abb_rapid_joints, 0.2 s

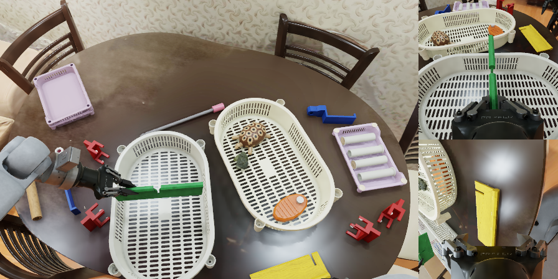R joints -83 -8 -60 109 153 -5 -56, 76 -351 69, 57 50 -66, -75 -1 -66, 93. L joints -5 -44 62 -77 -39 4 64, 478 61 166, -16 -69 -71, -98 22 0, 15. Camera 66 -25 1026, 50 -16 -85, -30 -95 0
T_ROB_R: MoveAbsJ [-82.6,-8.5,-60.2,108.9,152.8,-5.0,-56.1], vmax, fine, tool0;
T_ROB_R: g_MoveTo 93.2;
T_ROB_L: MoveAbsJ [-4.8,-43.7,61.5,-76.8,-39.5,3.9,63.9], vmax, fine, tool0;
T_ROB_L: g_MoveTo 14.9;

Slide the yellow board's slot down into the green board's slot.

T_ROB_R: g_MoveTo 53.7;
T_ROB_L: MoveAbsJ [-4.3,-43.7,61.7,-77.0,-38.8,3.7,63.0], vmax, fine, tool0;
T_ROB_L: g_MoveTo 0.0;
